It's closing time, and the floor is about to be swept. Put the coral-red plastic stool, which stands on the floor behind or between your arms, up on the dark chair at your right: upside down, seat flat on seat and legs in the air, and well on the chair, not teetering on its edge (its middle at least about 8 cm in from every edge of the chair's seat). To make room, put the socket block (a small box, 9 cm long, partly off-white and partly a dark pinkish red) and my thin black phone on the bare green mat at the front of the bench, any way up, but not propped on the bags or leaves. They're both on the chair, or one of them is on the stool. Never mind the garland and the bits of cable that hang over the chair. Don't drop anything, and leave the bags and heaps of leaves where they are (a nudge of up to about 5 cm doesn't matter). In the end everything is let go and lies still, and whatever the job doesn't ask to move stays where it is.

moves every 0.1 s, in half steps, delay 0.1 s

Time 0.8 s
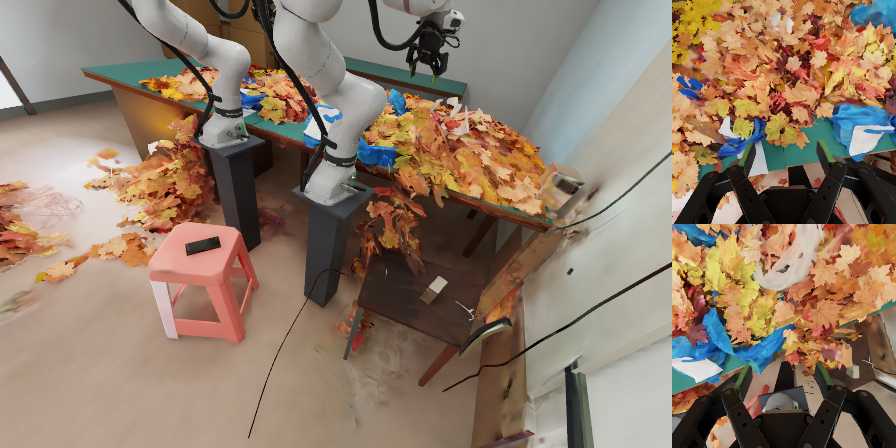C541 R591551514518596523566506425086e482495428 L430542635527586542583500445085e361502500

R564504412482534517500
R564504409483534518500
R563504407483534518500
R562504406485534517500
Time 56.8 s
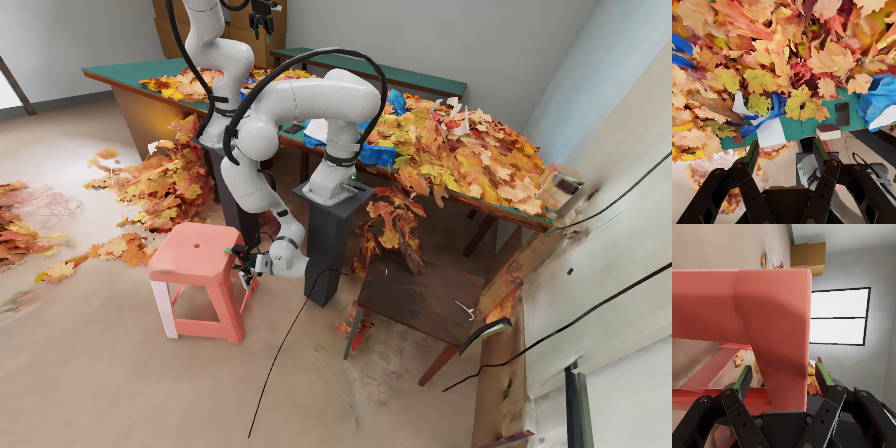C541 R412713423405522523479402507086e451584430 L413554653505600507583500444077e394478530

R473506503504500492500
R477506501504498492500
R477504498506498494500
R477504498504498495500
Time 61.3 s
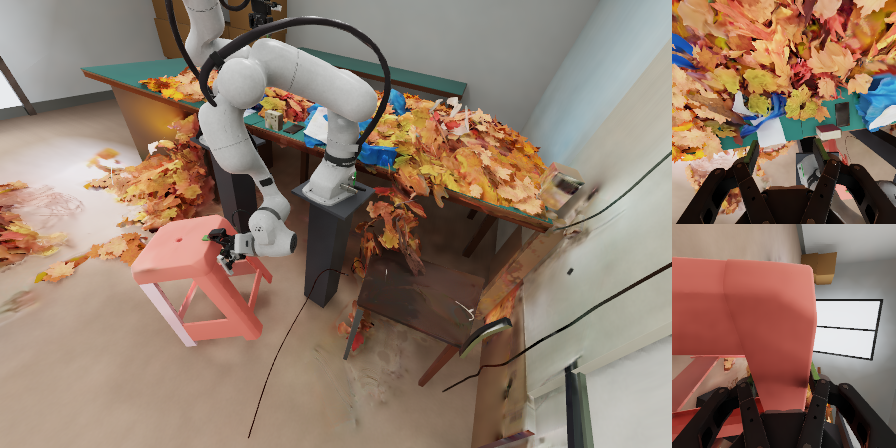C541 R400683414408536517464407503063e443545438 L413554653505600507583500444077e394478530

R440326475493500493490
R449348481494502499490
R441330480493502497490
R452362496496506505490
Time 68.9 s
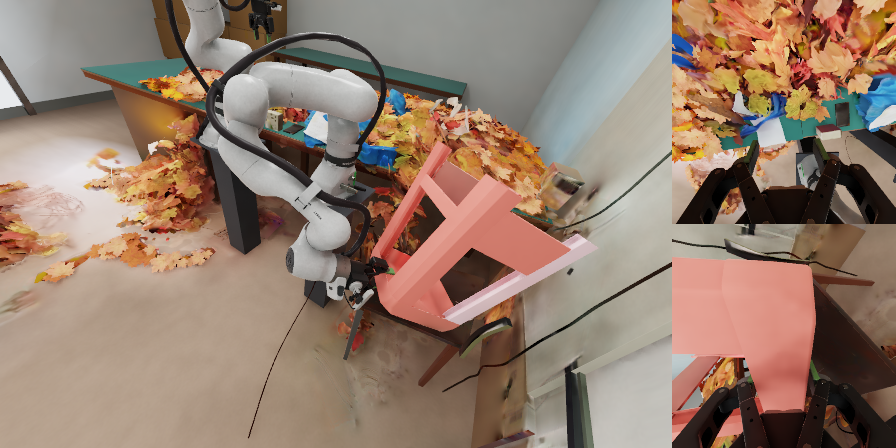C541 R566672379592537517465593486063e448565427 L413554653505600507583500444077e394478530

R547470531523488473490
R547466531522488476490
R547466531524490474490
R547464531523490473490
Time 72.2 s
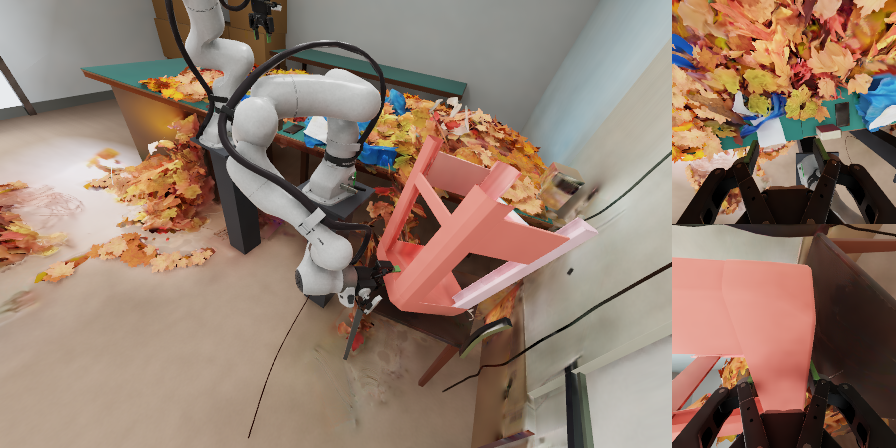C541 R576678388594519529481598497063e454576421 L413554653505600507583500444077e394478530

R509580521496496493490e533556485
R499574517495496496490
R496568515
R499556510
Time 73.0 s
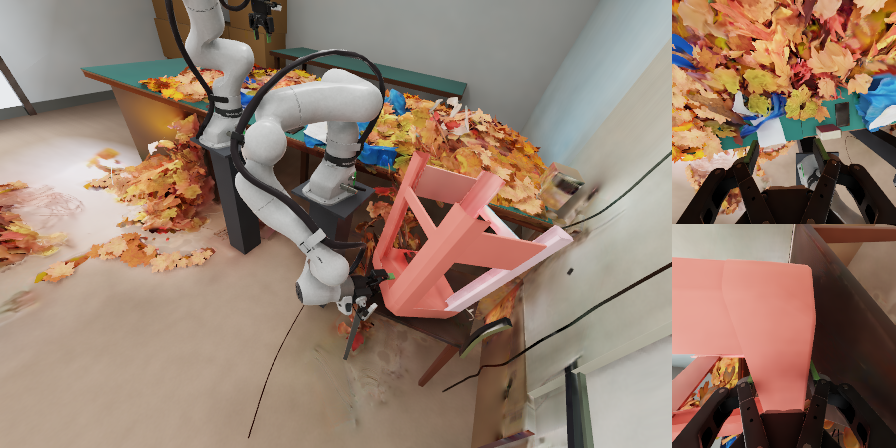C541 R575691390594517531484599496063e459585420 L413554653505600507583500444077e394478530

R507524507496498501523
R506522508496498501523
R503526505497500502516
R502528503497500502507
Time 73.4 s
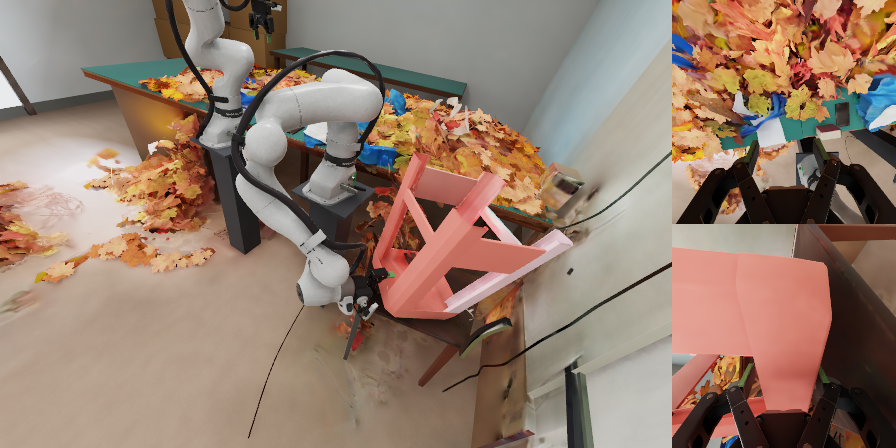C541 R576691391594515531486599496086e460586419 L413554653505600507583500444077e394478530

R498526501
R498518501
R500510500
hold
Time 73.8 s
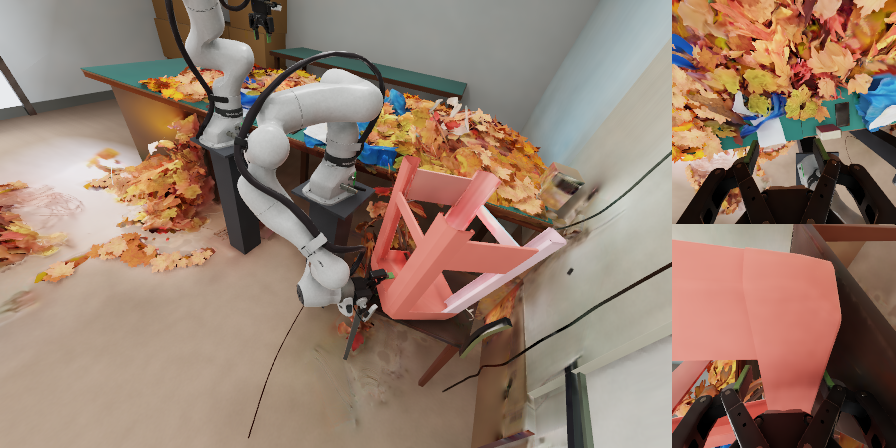C541 R576694391594516531485599495086e461587419 L413554653505600507583500444077e394478530

hold
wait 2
R504504502497500509500
R505508504494500516500
R506510506494500523500
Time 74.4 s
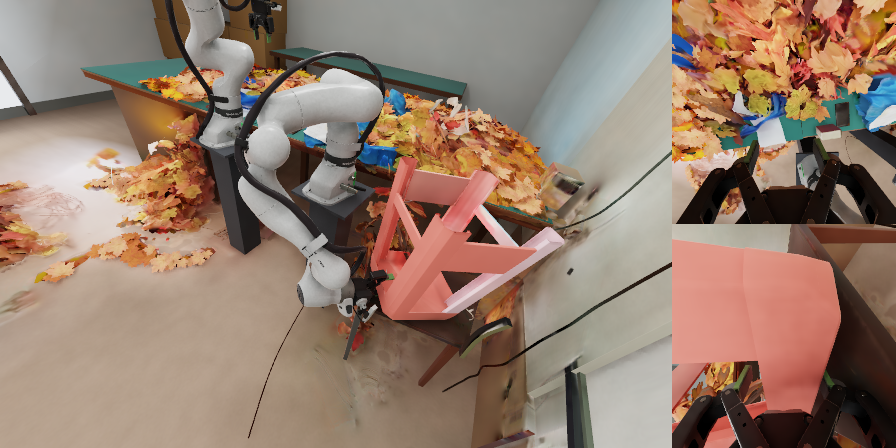C541 R576695390594519530482598494086e461587418 L413554653505600507583500444077e394478530

R505512511492498527500
R503514512492496532500
R500516514492494534500
R493514514493494536500
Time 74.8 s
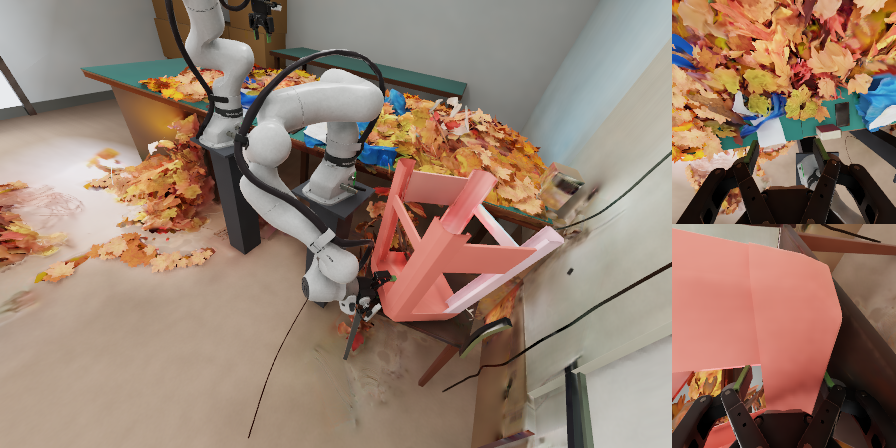C541 R579698390591531527471595489086e462583415 L413554653505600507583500444077e394478530

R486512514493494536500
R475506512493494533500e502448477
R464502507495494532500e496448483
R449494503497494524500
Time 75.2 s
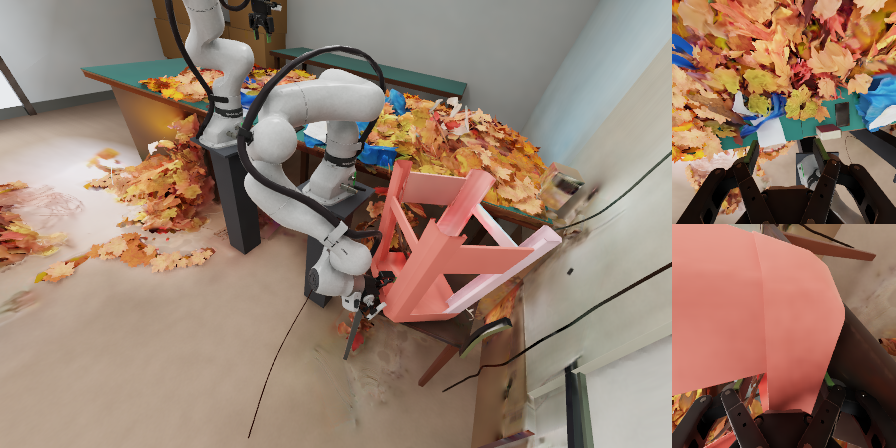C541 R578701390585546526457589485086e464579411 L413554653505600507583500444077e394478530

R439488495498496516500
R432484492499496510500
R430482489502496506500e461470528
R435458486e456462535
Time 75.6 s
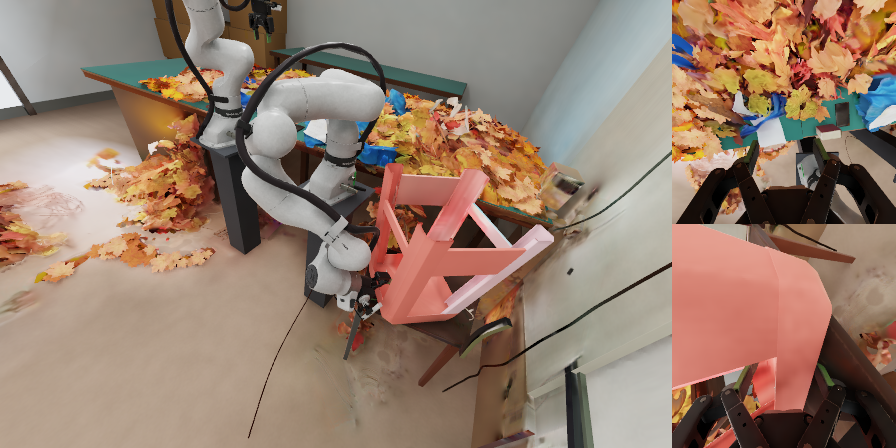C541 R571702388582551526452586483086e462574411 L413554653505600507583500444077e394478530

R438438479
R439406466
R437382460
R436366461
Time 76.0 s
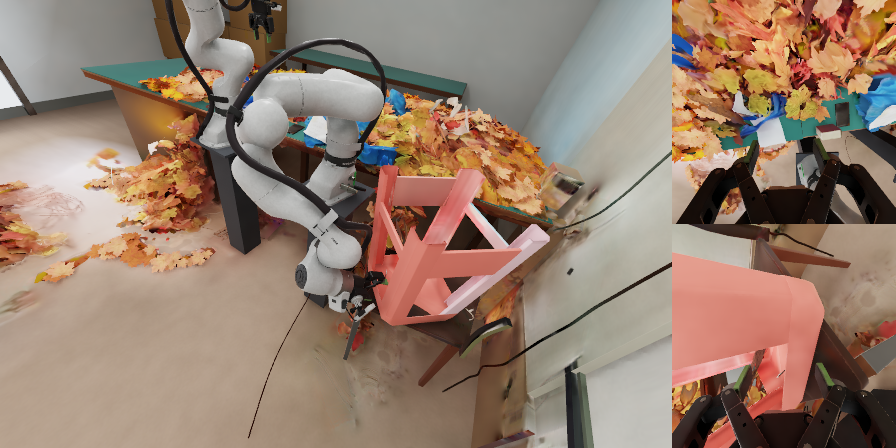C541 R565693382583549525453587484086e457568415 L413554653505600507583500444077e394478530

R431362465502496506500e455392547
R437384477503496508500e460408548
R445406489503496508500
R459444503504498507500
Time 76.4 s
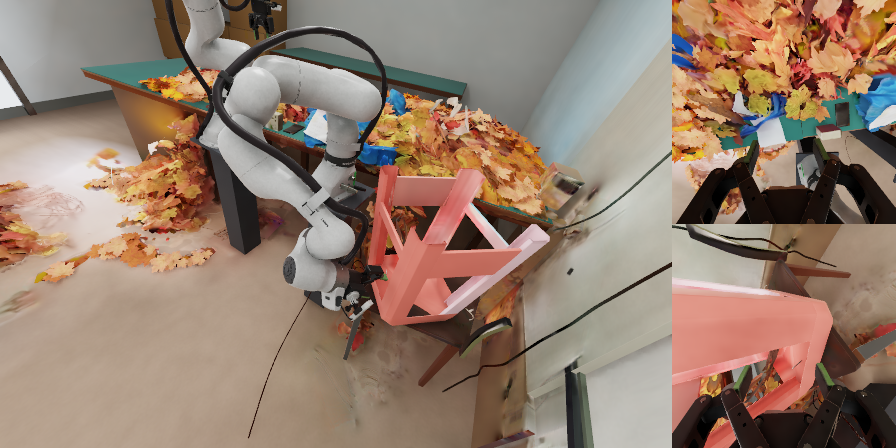C541 R557674374583549525453587483086e453556419 L413554653505600507583500444077e394478530

R473472511503498505500
R480488513502496506500
R485494513502496506500
R484494508502498506500
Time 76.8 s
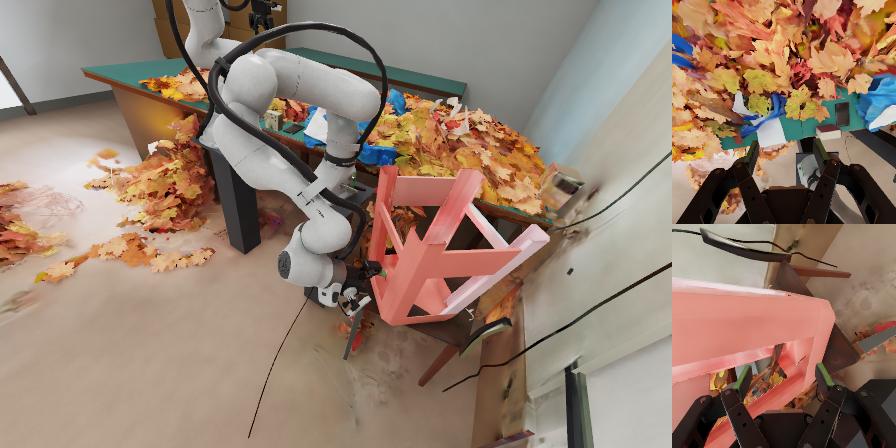C541 R556672375583549526454587484086e451553421 L413554653505600507583500444077e394478530

R481494508502498506500
R483494507
R486494504
R492494503
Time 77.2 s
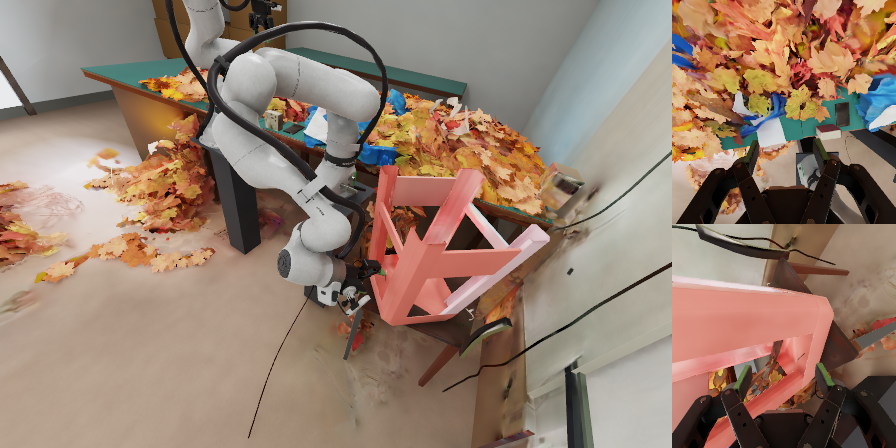C541 R555672375582551527452586484086e451553422 L413554653505600507583500444077e394478530

hold
hold
hold
hold
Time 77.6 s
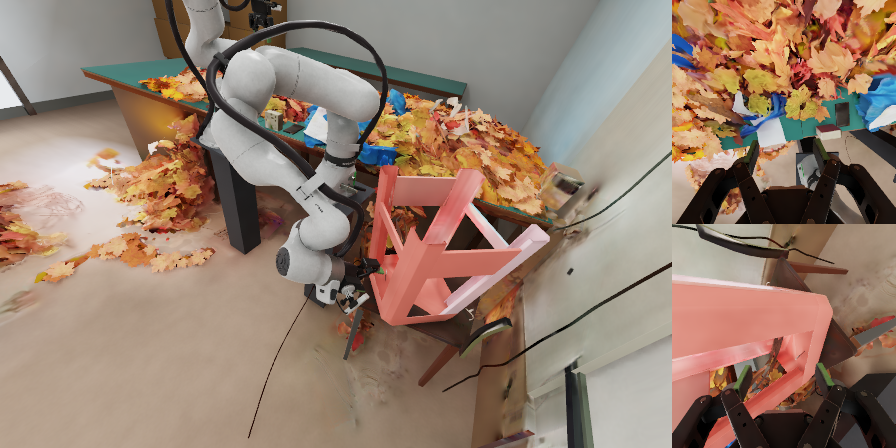C541 R554671376582551527451586484086e450552423 L413554653505600507583500444077e394478530

R501504497
R501504497
R501504497
R501504497
R501504497
R501504497
R501504497
R501504497
R501504497
R501504497
R501504497
R501504497
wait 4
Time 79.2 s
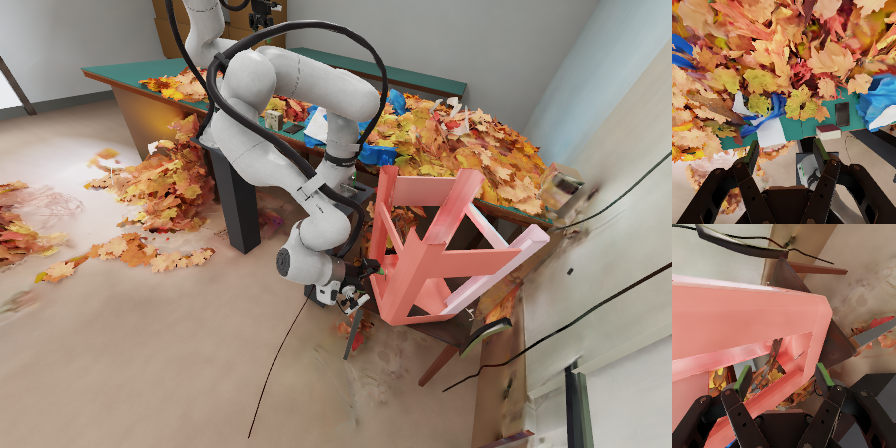C541 R554671375581551527451586484086e450552422 L413554653505600507583500444077e394478530

done
